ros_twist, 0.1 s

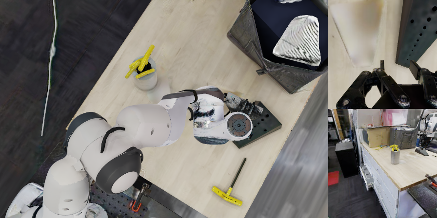R 584 -288 105, 18 -5 -98, 4 -100 6, 55. Camera 280 -167 1435, 17 11 -98, 52 -86 -1

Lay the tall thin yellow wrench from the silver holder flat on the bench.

twist: {linear: {x: -0.013, y: 0.115, z: 0.084}, angular: {x: -0.16, y: -0.02, z: 0.73}}
gripper: {position: 0.045}
